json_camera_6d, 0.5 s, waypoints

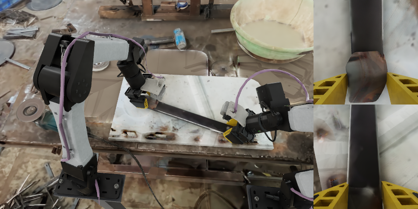R 242 84 746, -53 25 81, 41 -76 50, 37. L -32 -16 821, 37 64 67, -42 76 -49, 48. Camera 703, -7 -57 -82
{"right": {"position": [0.242, 0.084, 0.746], "rotation": [-0.744, -0.595, -0.304, 0.408, -0.765, 0.498], "gripper": 0.037}, "left": {"position": [-0.032, -0.016, 0.821], "rotation": [0.828, 0.102, -0.552, -0.422, 0.762, -0.492], "gripper": 0.048}}

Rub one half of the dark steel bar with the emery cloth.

{"right": {"position": [0.246, 0.088, 0.746], "rotation": [-0.754, -0.594, -0.280, 0.414, -0.761, 0.500], "gripper": 0.000}, "left": {"position": [0.035, 0.020, 0.810], "rotation": [0.829, 0.093, -0.551, -0.431, 0.735, -0.524], "gripper": 0.004}}
